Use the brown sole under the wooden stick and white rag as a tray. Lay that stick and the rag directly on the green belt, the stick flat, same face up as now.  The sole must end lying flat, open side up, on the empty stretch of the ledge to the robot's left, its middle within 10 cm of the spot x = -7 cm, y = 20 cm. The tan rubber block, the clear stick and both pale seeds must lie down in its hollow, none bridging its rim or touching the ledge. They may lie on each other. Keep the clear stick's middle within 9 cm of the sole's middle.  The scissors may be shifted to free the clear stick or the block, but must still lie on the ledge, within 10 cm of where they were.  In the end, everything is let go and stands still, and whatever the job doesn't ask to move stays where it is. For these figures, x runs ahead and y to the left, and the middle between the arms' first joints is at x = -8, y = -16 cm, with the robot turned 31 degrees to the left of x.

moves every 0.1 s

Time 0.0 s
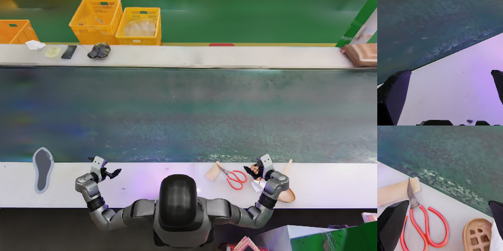C556 R574724350458560568587506548082e567714284 L406729344539561569590493456082e415716282

R508504493499507499500
R516508486498515498500
R528512476497526497490
R536513471497532496490e491507469
R541514467496536496488e489507471
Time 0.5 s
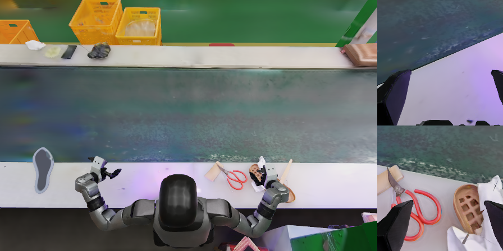C556 R585730340483565574598506518071e564717276 L406729344539561569590493456082e415716282

R540514466496537497492
R541515465495538498489
R544517462494539498493
R543518461493538499490
R541519461493537500493
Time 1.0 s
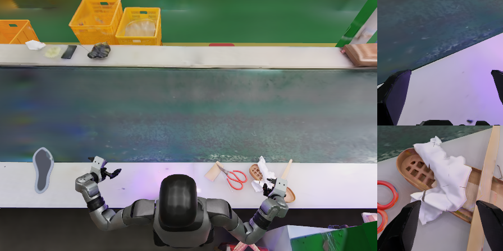C556 R602738324524571566593504463055e559721271 L406729344539561569590493456082e415716282

R532514469494529500493
R524512475496523501500
R514507485497513500500
R507504492498506500500
R502501496
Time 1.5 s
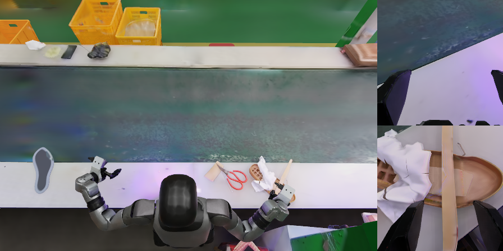C556 R609742316538574556581503441050e558723273 L406729344539561569590493456082e415716282

R501500498
hold
hold
hold
hold
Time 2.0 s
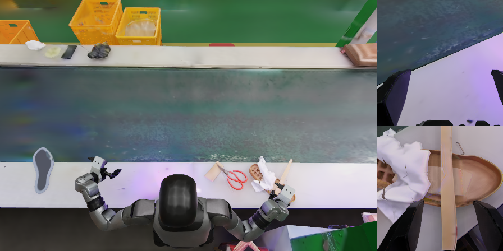C556 R609742315538574555580503441050e558724273 L406729344539561569590493456082e415716282

hold
R503510503
R505521505
R507531507500499500491
R508535507500498500491
R507530506500498500495
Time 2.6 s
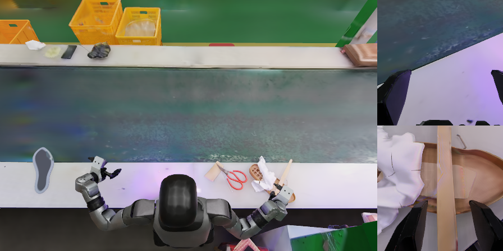C556 R612752318538574555581503441042e555726275 L406729344539561569590493456082e415716282

R505523505
R502513503499499500467
R499507502499499500467
R498504501500500500481
R498503501500500501490
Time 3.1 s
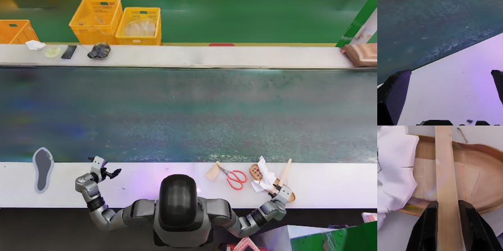C556 R613756318539574555581501441020e555727277 L406729344539561569590493456082e415716282

R498502501500500501490
R498503501500500501490
R498489504
R498475507
R498465509
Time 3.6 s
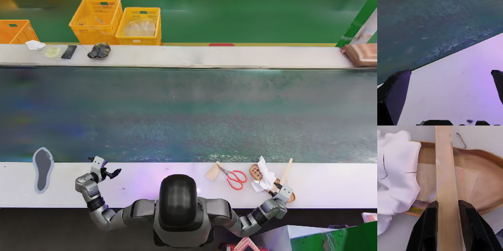C556 R613751319539575554580501441020e556726277 L406729344539561569590493456082e415716282

R499464510
R498479507
R498491503
R499497502
R500496502
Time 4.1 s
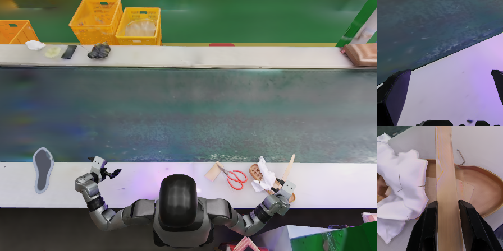C556 R613745321539575554580501440020e560723278 L406729344539561569590493456082e415716282

R500497502
R500497502
R501497502
R501498501
hold
hold
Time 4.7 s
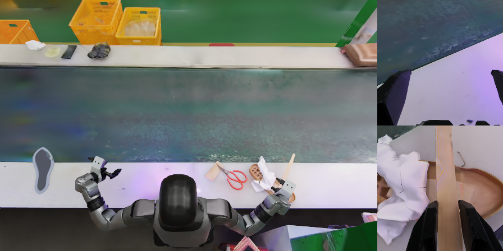C556 R613744321539574554581501441020e560723278 L406729344539561569590493456082e415716282

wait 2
R489500510500495500490
R479500521500490500490
R462500536500483500490
R451503545499479501490
R444503550499476501490
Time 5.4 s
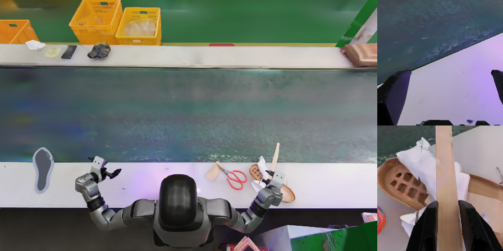C556 R601743335527574562591501459020e559724282 L406729344539561569590493456082e415716282

R442504551499475501490
R442504550499476501490
R442504549499476500490
R441505548498477500490
R441505546498478500490
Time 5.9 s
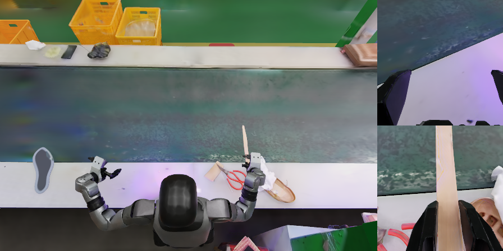C556 R576743360502573568600502495020e558725295 L406729344539561569590493456082e415716282

R440507544498480500490
R438508542498482500490
R435509540498484500490
R435509539499485499490
R435510536499487498490
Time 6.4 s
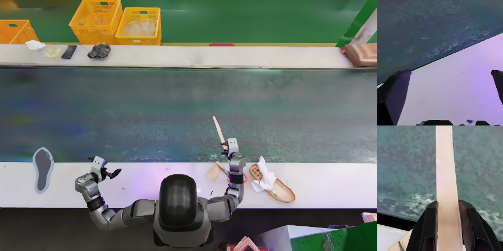C556 R549746380483574565598504521020e549725311 L406729344539561569590493456082e415716282

R434509535499488498490
R434510533499490499490
R435512533500490498490
R448526526500492498490
R461537521501494498490
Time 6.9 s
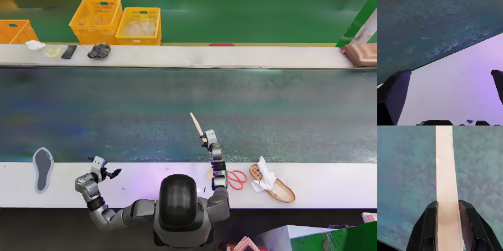C556 R523754393475575561594504534020e535723322 L406729344539561569590493456082e415716282

R478546512502496498490
R486546509503497499490
R492534506503498499490
R492525503
R491507505503498500521
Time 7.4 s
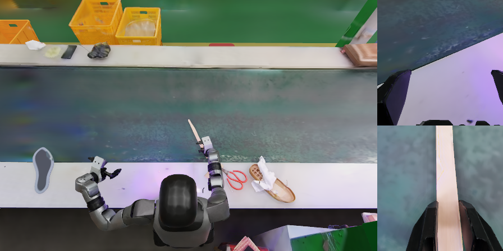C556 R521772395475575561594503534022e531724322 L406729344539561569590493456082e415716282

R490499505503497500521
R490498502501497500514
R490498501
R490498501
R491498501
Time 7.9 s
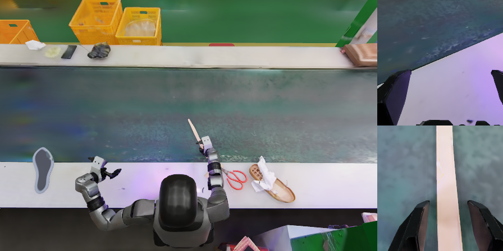C556 R521772396475574562594502535039e531723323 L406729344539561569590493456082e415716282

R493498501
R495498501
R497498501
R498498501
R499498501
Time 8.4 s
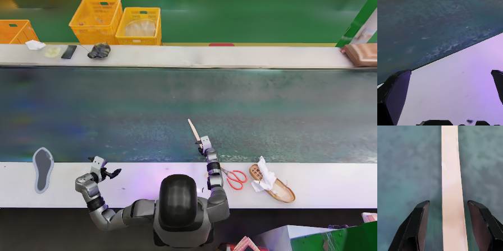C556 R519772395475575561593502536039e530723323 L406729344539561569590493456082e415716282

R499498501
R499498502
hold
hold
hold
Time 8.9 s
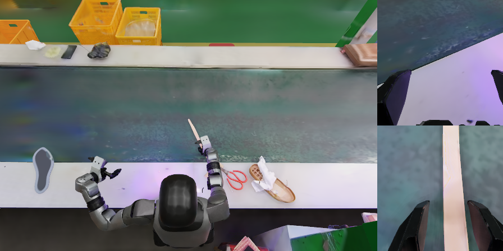C556 R519772396474574562593502536039e530723323 L406729344539561569590493456082e415716282

hold
R501489499
R501478498
R501461496
R504453493
R513450488501505501500
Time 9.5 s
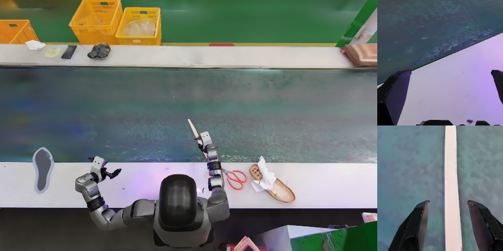C556 R519758395474574563593501537039e532725321 L406729344539561569590493456082e415716282

R521454484503509502500
R536463479508515503500
R549472476511520503500
R562480471514525503500
R568481470517528503500
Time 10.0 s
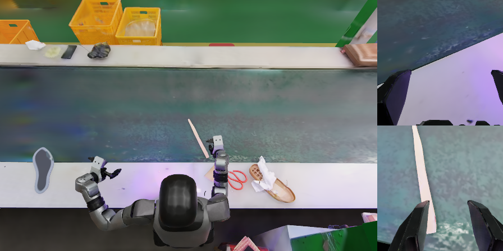C556 R536745384489563577599502512039e535731311 L406729344539561569590493456082e415716282

R570485465516529501505
R571486463515529499505
R570490458511528498509
R568493454508527498507
R565497449504525498512
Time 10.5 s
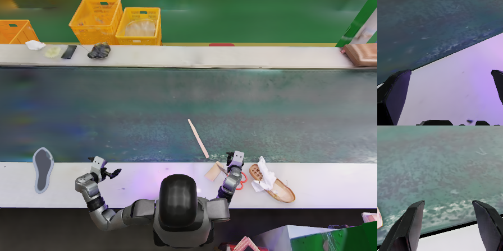C556 R565741365524549584596503471051e533737296 L406729344539561569590493456082e415716282

R563500446502525498509
R560503444500524499515
R558505442499523500511
R556506442498522500515
R554507442498521501510
